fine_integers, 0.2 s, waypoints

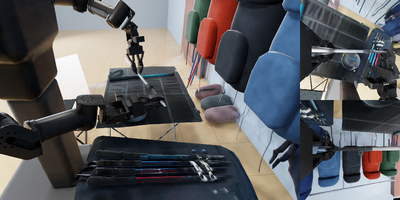R 489 -2 183, 95 30 0, 0 0 100, 13. L 394 284 190, 11 -32 -94, -95 -31 -1, 14. Camera 384 -659 627, 7 83 -56, 100 -8 0
48926,-204,18263,10458,14304,14356,1286,39372,28379,19040,23585,-17137,4204,1408

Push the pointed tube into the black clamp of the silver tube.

48267,1772,18136,10513,14344,14373,0,39367,28388,19041,23593,-17139,4226,0
